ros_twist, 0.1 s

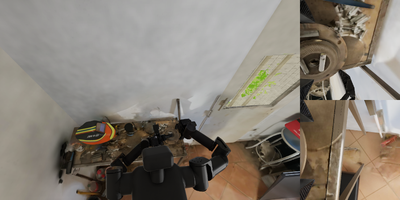R 417 -272 28, -2 15 -99, -99 -12 1, 103. L 407 -164 65, 44 -56 -70, -17 -82 55, 103. Camera -84 25 1250, 63 -4 -78, -9 -100 -3

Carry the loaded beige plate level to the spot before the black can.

right_twist: {linear: {x: 0.000, y: 0.000, z: 0.000}, angular: {x: 0.00, y: 0.00, z: 0.00}}
right_gripper: {position: 0.103}
left_twist: {linear: {x: -0.003, y: -0.004, z: 0.001}, angular: {x: 0.03, y: 0.02, z: -0.01}}
left_gripper: {position: 0.103}
